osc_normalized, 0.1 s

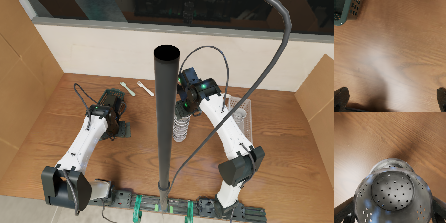R 335 -51 280, 29 18 -94, 52 -85 0, 74. L 239 244 177, 15 5 -99, 23 -97 -1, 92. Camera -112 -8 930, 56 4 -83, 9 -100 2

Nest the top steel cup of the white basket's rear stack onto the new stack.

[0.000, 0.000, 0.000, 0.000, 0.000, 0.000, -0.53, 0.000, 0.000, 0.000, 0.000, 0.000, 0.000, -0.99]
